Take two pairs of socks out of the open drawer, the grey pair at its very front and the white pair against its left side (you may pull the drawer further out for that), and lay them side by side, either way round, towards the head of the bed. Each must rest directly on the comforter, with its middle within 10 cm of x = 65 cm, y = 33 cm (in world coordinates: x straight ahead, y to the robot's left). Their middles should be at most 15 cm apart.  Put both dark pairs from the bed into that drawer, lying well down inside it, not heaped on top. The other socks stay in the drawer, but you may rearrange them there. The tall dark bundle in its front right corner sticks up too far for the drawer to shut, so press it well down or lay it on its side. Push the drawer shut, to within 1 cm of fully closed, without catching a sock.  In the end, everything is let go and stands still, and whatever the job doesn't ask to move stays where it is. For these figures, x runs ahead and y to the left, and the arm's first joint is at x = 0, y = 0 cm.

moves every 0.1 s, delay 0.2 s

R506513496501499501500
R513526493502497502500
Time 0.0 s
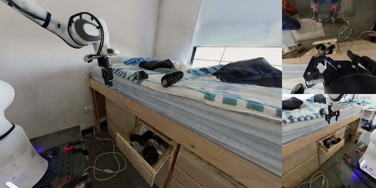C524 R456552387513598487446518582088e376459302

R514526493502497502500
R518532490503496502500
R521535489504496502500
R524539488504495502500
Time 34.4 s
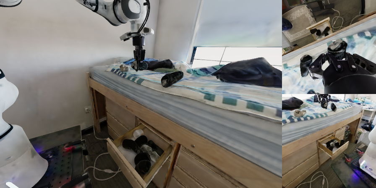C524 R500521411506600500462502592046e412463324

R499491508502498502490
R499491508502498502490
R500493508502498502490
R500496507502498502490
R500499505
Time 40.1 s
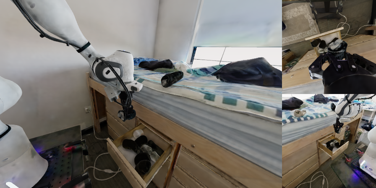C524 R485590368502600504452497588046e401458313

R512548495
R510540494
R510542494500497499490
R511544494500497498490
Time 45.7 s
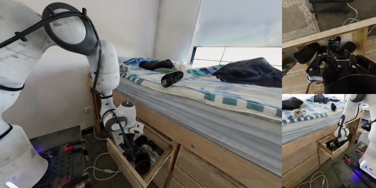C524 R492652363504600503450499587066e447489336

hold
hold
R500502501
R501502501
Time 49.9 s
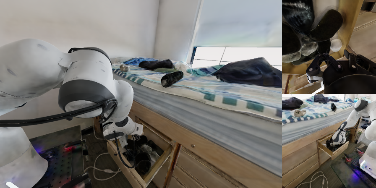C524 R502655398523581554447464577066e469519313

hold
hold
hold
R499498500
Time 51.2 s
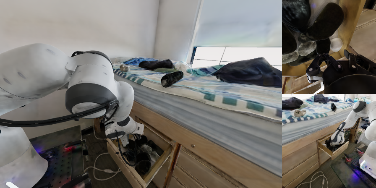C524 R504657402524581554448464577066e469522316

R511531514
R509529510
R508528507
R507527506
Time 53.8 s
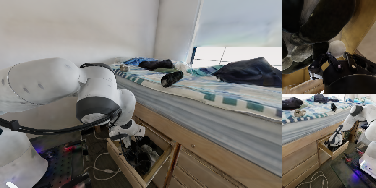C524 R507665405524581553448465578049e470529320

R486476493
R488482496
R491484498
R493485498
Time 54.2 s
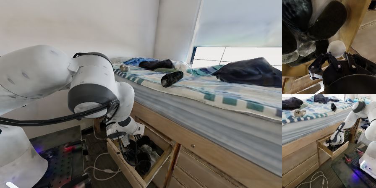C524 R505659401524582552447466577049e469522317

R494486498
R496489498
R497494499
R499497500
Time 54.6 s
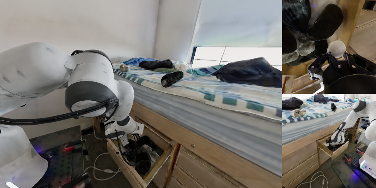C524 R503656401523581554447464577049e469520316

hold
R501502502
R501502502
R501502502
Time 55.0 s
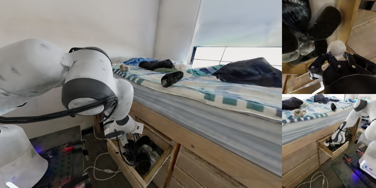C524 R502654400523581554448463577049e468517315

R501502502
R501502502
R502502502
R501502502
R501502502
R493490496495498501490
R484477489491496501490
R472459480484493502490
R462445469478492503490
R457434460474490503490
R466445464479493502490
R465442460479494502490
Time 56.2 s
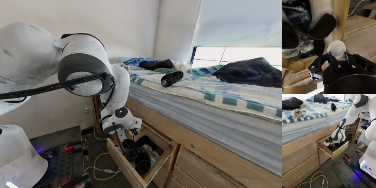C524 R496647399518586548442470576049e463505320

R462442456479494503490
R457438454477494503490
R467449463482496502490
R467441468484497501490
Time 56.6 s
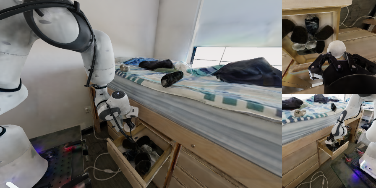C524 R487632393513594532436483575049e444482326

R466436472486497502490
R467428475488498502490
R468420480490498501490
R472415488495500500490
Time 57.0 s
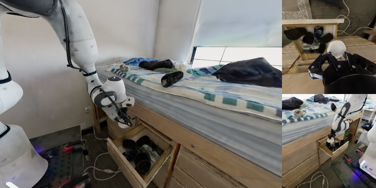C524 R478616387510598518431493572049e422467325

R473414495
R474416501502502500490
R476418504503502500490
R478419507504502500490
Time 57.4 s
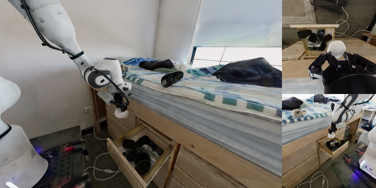C524 R473593387511599513431498572048e399459316

R479420509505501501490
R481419512505502501490
R481419514506502502490
R482420515506502502490
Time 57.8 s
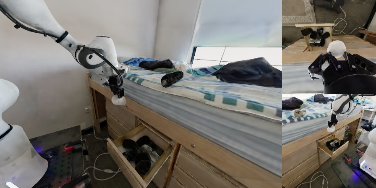C524 R469570390514598516432497573048e380458306

R482420516506502502490
R484422521507502502490
R487424526507502503490
R495432537508502503490
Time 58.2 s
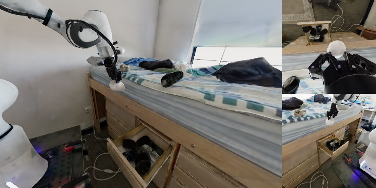C524 R466546394517596521434495575048e370460300

R503440547509502503490
R510459552508502504490
R514476555507501505490
R517489556506501505490
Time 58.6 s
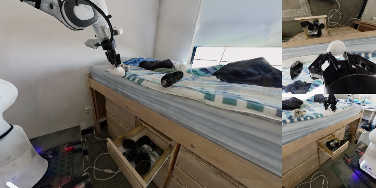C524 R466525403521594528436491576048e368460299

R516496545505500505490
R519499545505500503490
R522501546505501502490
R525501550505501501490
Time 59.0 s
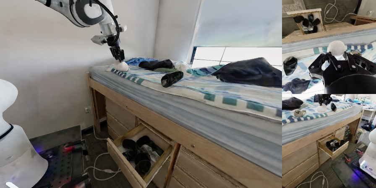C524 R470520415520592533438486577048e376458304

R521502541504501501490
R524502541504501501490
R527502542504501501490
R529502546504502500490
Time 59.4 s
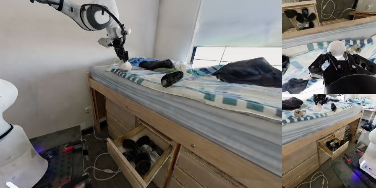C524 R475520426520591537439482577048e385458310

R525502539504501500490
R525507540504501500490
R526510541504501500490
R527512543504501500490
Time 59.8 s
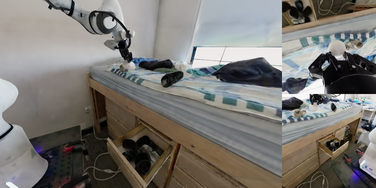C524 R481521437522589541440480577048e393458316

R524522540503500501490
R521532536
R516529527
R511526519
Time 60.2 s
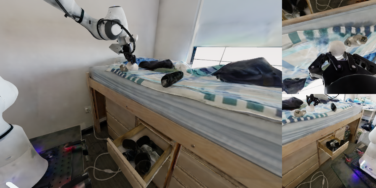C524 R487525446524587543441478577048e402460321

R507521514
R504518510
R501520507
R500520505499500501527
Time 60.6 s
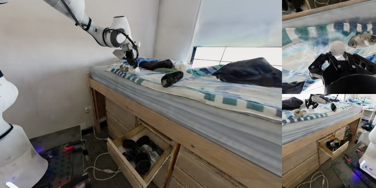C524 R490532451523587544441477577048e408462325

R499519504499500502527
R499519502499499502527
R499515502499499502520
R500510502499499501511
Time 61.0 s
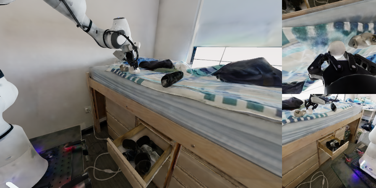C524 R490534452524587544441476577059e409462326

R499506501
R499504501
R500503501
hold
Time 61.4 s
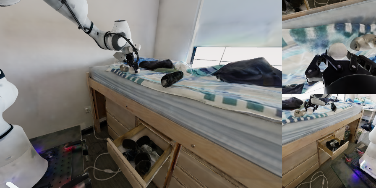C524 R490537452522587544441476577074e410463327

hold
hold
hold
hold
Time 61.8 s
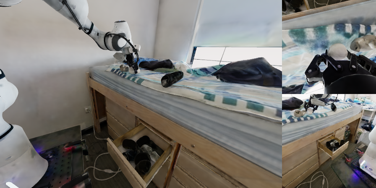C524 R490538452522587543441476577074e410463327

R500487497
R498475495
R496459491
R493447485
R490447483
R488451483
R488468487
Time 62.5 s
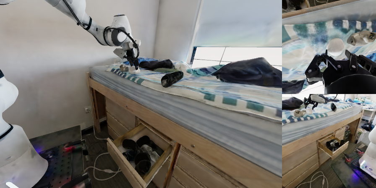C524 R491528451524586544441477577074e408462325

R490484491500499503500
R492494494500499503500
R493499495499499503500
R493500495499499503500
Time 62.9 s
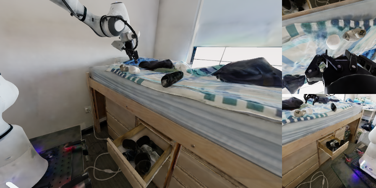C524 R490518449526586544441478578074e404460323

R493500495499498503500
R494499495500499503500
R496497496
R497497496
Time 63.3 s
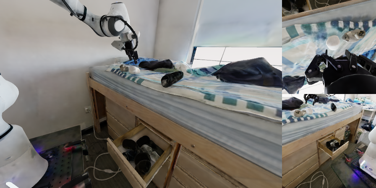C524 R489519449524587544441477577074e404460323

R498498498
hold
hold
R500502500
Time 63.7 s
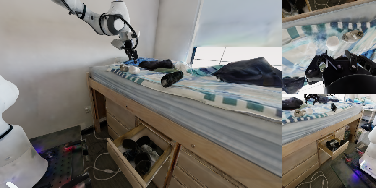C524 R488517448522587544441476577074e403460322

R500502500
hold
hold
hold
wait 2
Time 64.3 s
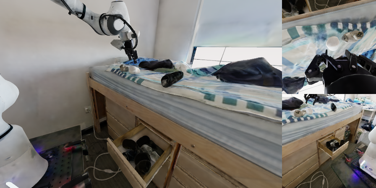C524 R488518448522587544441476577074e403460322

hold
R509499488500501499500
R518499475499503499500
R518499474499503499500
R521498468499504499506
R521498464499504499506
R523498460499505498500
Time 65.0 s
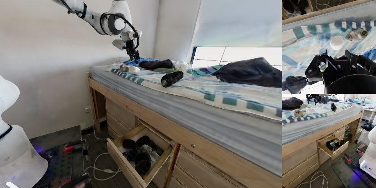C524 R492518443524587543443477579075e403460321

R518499467499504498500
R518499466499504498500
R519499465499504499500
R523498461499505499500
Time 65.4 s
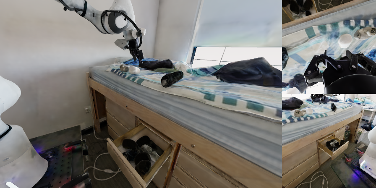C524 R499518433527587541447478582081e401459318

R519498468499504499500
R519499467498504499505
R519499466498504499505
R522499461498504498500
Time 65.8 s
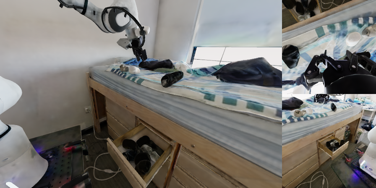C524 R506517423529587539451479585081e399458316

R517499468498503499500
R518499467498503499500
R519499466499504499500
R522499461499505499500
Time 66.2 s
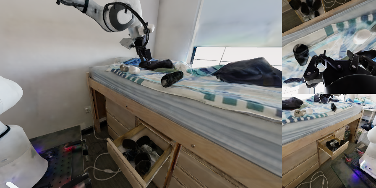C524 R512517413532588536454481587086e398458314

R518499468499504499500
R518498468499503499500
R519498467498503499500
R523498463498504499500
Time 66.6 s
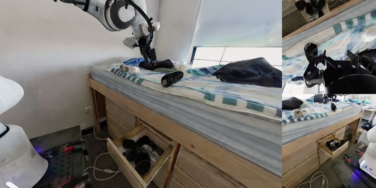C524 R519517403535588534459482589086e398458313

R518499470498503499500
R519499468498504499500
R518499469498504499500
R519499469498504499500
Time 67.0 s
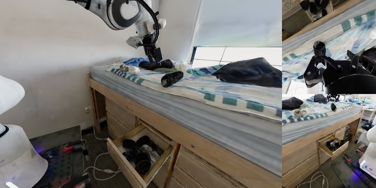C524 R525517393537587531462483591086e398458312

R518499471498503499500
R513499478
R511499483
R510500486498501499500
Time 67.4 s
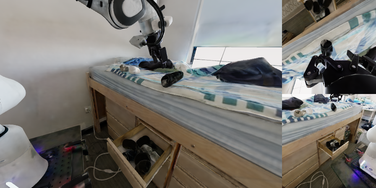C524 R531517384539587529466484593086e398458311

R509500488
R509500489
R509500489498501499500
R509500490
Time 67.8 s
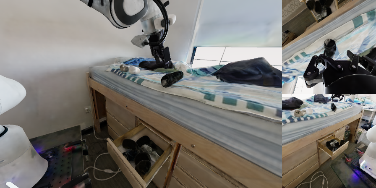C524 R533516380540587529468484593086e399458311

R509500490
R509500490
R508500493
R507500496
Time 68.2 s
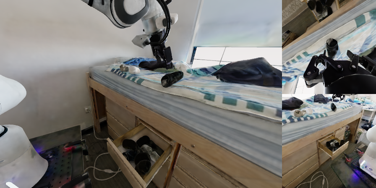C524 R534516378540587528469484594086e399458310

R506500498
R505500499
R505500499
R505500499
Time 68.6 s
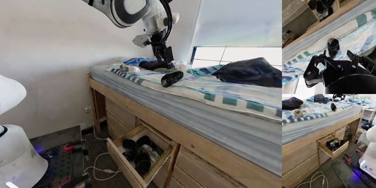C524 R535516376540587528469485594086e399458310

R505500499
R505500500
R504500500
R504500501
R503499501
